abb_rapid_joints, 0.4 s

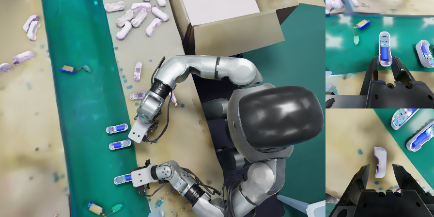R joints -87 -34 66 21 67 75 13, 310 -74 41, 10 15 -98, 77 -64 -2, 52. L joints -59 44 -67 6 -88 2 53, 388 107 38, 82 5 -58, 7 -100 2, 25. Camera 266 48 864, -3 -21 -98, -99 16 0
T_ROB_R: MoveAbsJ [-87.5,-34.1,65.8,21.0,67.2,75.0,13.5], vmax, fine, tool0;
T_ROB_R: g_MoveTo 52.4;
T_ROB_L: MoveAbsJ [-58.8,43.6,-67.0,5.6,-88.1,2.0,53.3], vmax, fine, tool0;
T_ROB_L: g_MoveTo 25.3;

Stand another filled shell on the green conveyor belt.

T_ROB_R: MoveAbsJ [-85.2,-30.7,69.1,25.9,63.1,69.8,15.5], vmax, fine, tool0;
T_ROB_R: g_MoveTo 42.1;
T_ROB_L: MoveAbsJ [-56.6,39.9,-68.9,14.2,-84.7,-1.3,48.0], vmax, fine, tool0;
T_ROB_L: g_MoveTo 0.0;
